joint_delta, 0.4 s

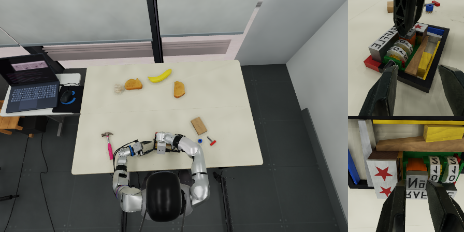R joints -86 -15 91 34 -20 -16 66, 308 10 54, 14 -4 -99, 18 98 -1, 21. L joints -24 31 -18 40 -22 -23 -71, 272 92 52, 26 -93 -27, -96 -27 0, 44. Camera 68 -35 1104, 35 -2 -94, -7 -100 0

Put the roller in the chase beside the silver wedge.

R482472487458514507523515 L500500500500500500500501
